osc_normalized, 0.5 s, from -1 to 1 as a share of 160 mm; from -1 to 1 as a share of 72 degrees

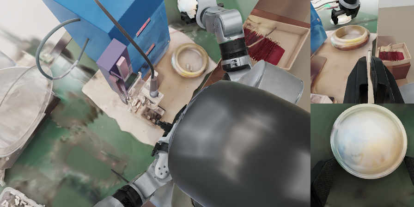R 228 -386 11, 48 -44 -76, -68 -74 0, 79. L 98 -103 62, 14 -97 -19, -99 -12 -11, 4. Camera 98 51 718, 11 -18 -98, -85 -53 0

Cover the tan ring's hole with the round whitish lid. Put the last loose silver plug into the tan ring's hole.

[0.000, 0.000, 0.000, 0.000, 0.000, 0.000, -0.82, 0.031, -0.338, -0.034, 0.035, 0.055, 0.055, 1.00]
